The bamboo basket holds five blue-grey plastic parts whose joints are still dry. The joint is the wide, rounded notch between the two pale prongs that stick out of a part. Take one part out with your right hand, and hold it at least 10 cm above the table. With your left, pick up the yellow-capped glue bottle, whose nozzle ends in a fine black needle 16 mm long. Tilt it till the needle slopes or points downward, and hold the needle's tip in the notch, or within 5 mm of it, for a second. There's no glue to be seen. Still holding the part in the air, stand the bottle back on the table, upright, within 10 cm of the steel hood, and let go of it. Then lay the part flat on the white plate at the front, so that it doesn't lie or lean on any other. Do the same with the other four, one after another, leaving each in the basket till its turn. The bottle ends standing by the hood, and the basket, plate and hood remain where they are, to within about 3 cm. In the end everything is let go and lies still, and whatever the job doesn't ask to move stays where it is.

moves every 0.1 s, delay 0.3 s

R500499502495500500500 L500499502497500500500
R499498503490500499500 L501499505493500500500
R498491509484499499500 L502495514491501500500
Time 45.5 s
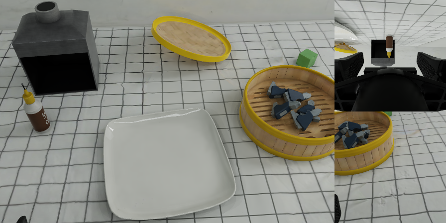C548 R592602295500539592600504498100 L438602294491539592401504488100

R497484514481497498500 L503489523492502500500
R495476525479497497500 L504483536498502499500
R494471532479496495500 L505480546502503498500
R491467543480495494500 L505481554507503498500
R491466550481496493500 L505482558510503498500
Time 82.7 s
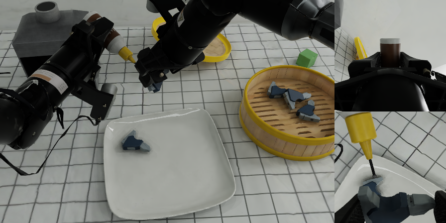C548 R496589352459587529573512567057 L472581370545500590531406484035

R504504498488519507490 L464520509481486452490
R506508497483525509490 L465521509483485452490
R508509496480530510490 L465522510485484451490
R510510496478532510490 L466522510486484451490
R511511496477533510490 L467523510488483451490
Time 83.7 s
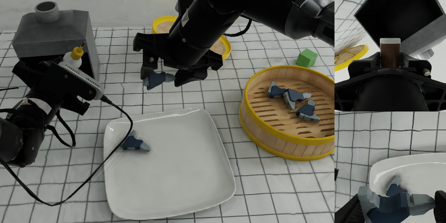C548 R496590351457587525590542508057 L450602375513514598417448519035

R513513494476534508490 L482511510500488474490
R512513493476534507490 L487509509502491483490
R512512493477534507490 L492508507503495492490
R512512493477534506490 L494507507505497496490
R512512493476534506490 L496504507506498498490
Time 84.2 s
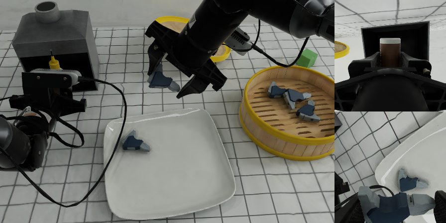C548 R498591351457588521575548454057 L441614378501521598400497501035

R512510493476535506490 L496503507507498499490
R512511493477533505490 L496499506506498500490
R511512492479530504490 L496498505504498500490
R510511493482523503490 L496498504
R509510493486518502490 L496498503
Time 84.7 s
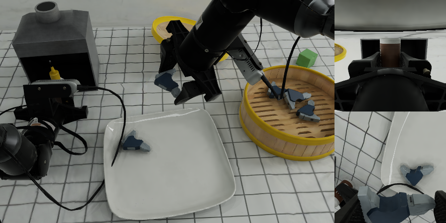C548 R500593351456588518537535414057 L440620378499519598400502499035

R508508494490510500490 L496498503
R507508494493505499490 L496498503
R506506494496501498490 L497498503500499500540
R505505494496500498490 L498498502500499500540
R505505494496500498490 L498498501500500500531
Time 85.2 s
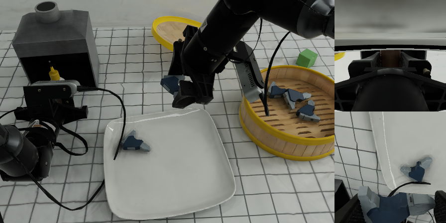C548 R501594351456589515510522403057 L440620379499518598400502498035

R505505494496500498490 L499497501501500500511
R504505496497500498490 L500497501
R503504497 L501497501
R502503499 L501498500
R501502500 L501498500
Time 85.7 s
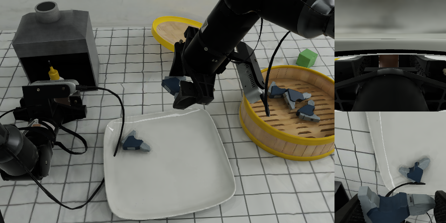C548 R502595351457589514509520402057 L439620379497518598400502497073

hold
hold
hold
R501515500498499498490
R502530499495498496490
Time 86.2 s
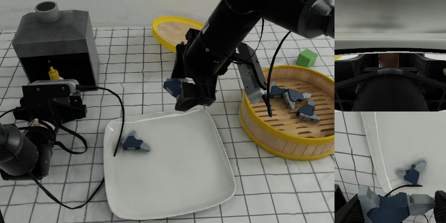C548 R502595350458590513509518402057 L439620379497518598400502497073

R503550499491497493490
R504565498488496491490
R503560498490496493490
R501547499493496495490
R499533500497497498490
R498526502
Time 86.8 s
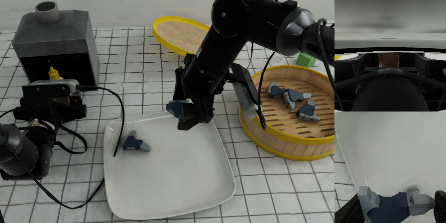C548 R503611350465594502512507401057 L439620379497518598400502497073

R498515503
R498508503
R498504502
R498502502
R498502502
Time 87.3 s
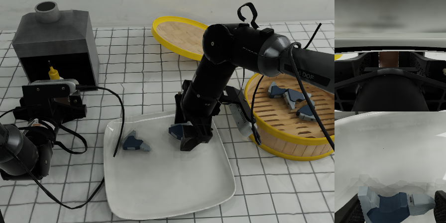C548 R504624349469595496515501401057 L439620379497518598400502497073

R499502501
hold
hold
hold
hold
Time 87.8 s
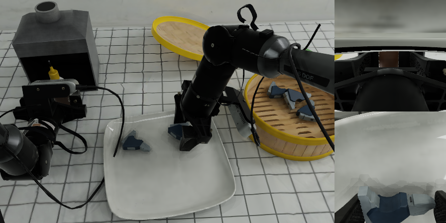C548 R504624349468595497515502401057 L439620379497518598400502497073

hold
R500500500500500500514
R500500500500500500514
R500500500500500500510
hold
hold
